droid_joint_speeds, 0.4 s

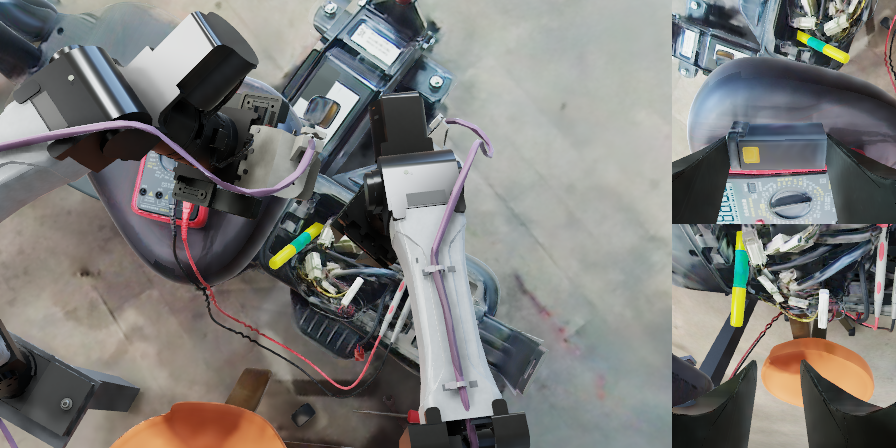R joints 34 128 121 -74 -8 47, 337 -17 121, 4 21 -98, -20 -96 -21, 31. L joints -27 99 106 -71 14 51, 333 120 245, 27 -42 -87, -96 -19 -21, 68. Camera 131 -101 993, 24 13 -96, 46 -89 0

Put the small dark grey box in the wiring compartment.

[-0.08, -0.26, -0.04, -0.14, 0.15, -0.17, 0.64, -0.10, 0.11, 0.18, -0.05, -0.05, -0.09, 0.69]
